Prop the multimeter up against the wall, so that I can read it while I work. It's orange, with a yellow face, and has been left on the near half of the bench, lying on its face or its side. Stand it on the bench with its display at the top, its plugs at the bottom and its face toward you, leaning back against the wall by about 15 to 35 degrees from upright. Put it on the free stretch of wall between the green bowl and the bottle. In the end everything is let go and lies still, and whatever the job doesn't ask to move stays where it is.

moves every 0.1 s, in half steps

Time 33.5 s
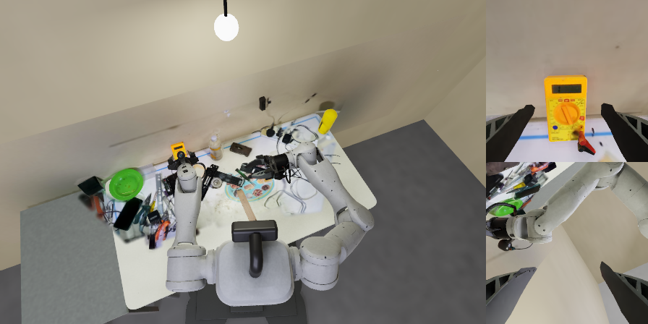C561 R506746369404503473522447418082e608748319 L423798421466549580593505536082e446781291

L517476464
L509488481
L505496493
hold
hold
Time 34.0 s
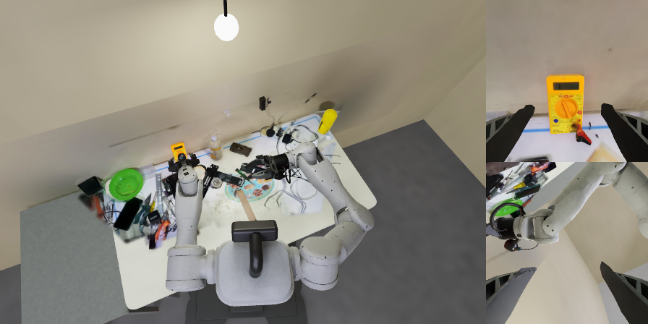C561 R506746369404503473522447418082e608748319 L425795418466549580593505536082e447782287

hold
hold
hold
hold
hold
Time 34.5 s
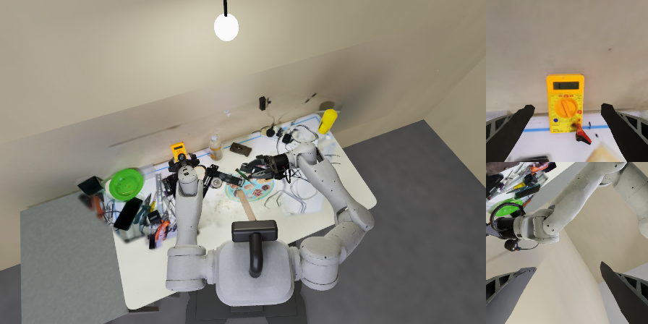C561 R506746369404503473522447418082e608748319 L425795417466549580593505536082e447782287

hold
hold
hold
hold
hold
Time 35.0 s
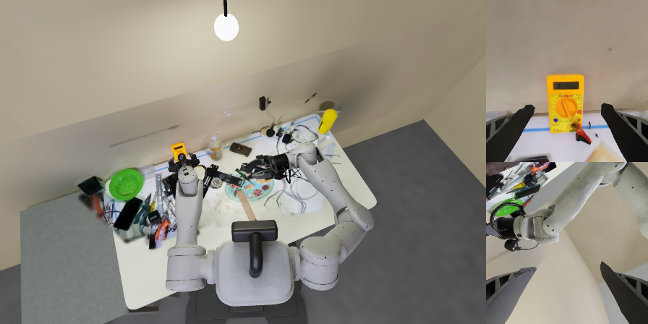C561 R506746369404503473522447418082e608748319 L425795417466549580593505536082e447782287

done
